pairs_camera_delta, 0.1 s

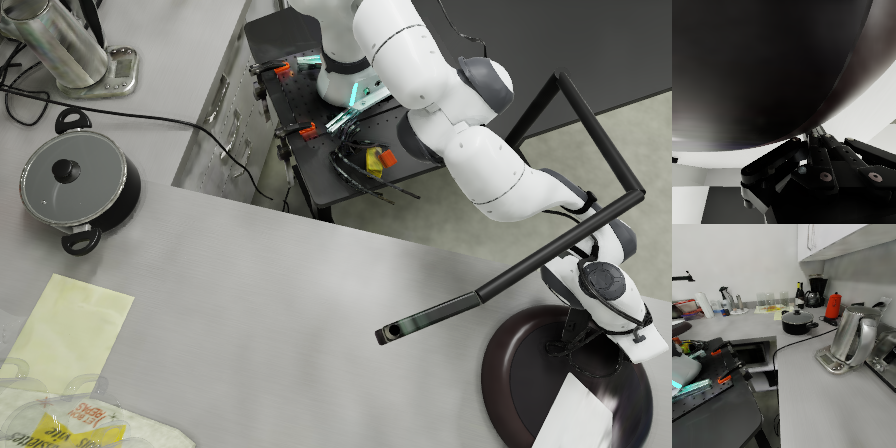R 662 266 936, 61 51 60, 43 -86 29, 0. Camera 1005, 0 -33 -95

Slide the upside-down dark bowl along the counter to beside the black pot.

position x=-24 y=-3 z=+2 rotation rx=+0.1 ry=-0.3 rz=-0.4
